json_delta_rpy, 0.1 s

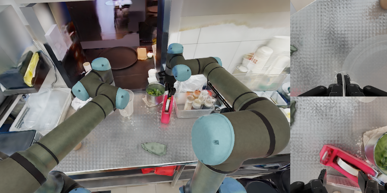R 551 -135 247, 0 4 -100, 98 18 1, 54. L 450 195 257, 0 -1 -100, 50 86 0, 5. Camera -93 33 951, 66 -2 -75, -6 -100 -2

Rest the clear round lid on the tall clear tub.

{"right": {"position": {"x": -4.2, "y": -26.2, "z": -0.4}, "rotation": {"roll": -0.1, "pitch": -0.1, "yaw": 4.3}, "grip": 0.72}, "left": {"position": {"x": 12.1, "y": -10.6, "z": -0.3}, "grip": 0.00}}
